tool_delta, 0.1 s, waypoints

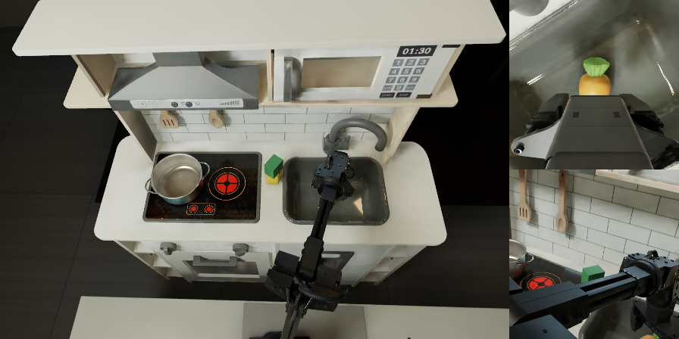R 136 740 360, 7 99 12, 84 1 -54, 50. Camera 797, -6 87 49, 100 7 0

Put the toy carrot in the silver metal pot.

R497503519500500500501
